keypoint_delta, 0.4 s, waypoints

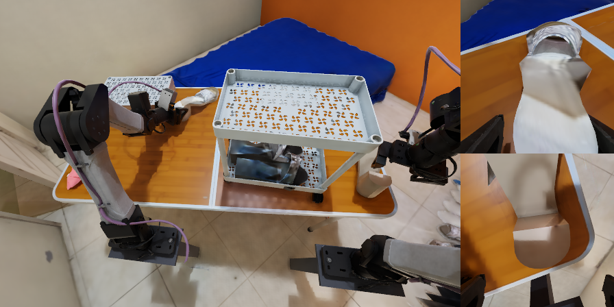R 428 485 214, 6 100 5, 89 -3 -46, 89. L -246 565 564, 49 43 76, 84 1 -54, 57. Camera 620, -5 86 51, 100 5 0

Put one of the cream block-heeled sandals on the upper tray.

R500500500496500502504500498 L501500500464500523535501477
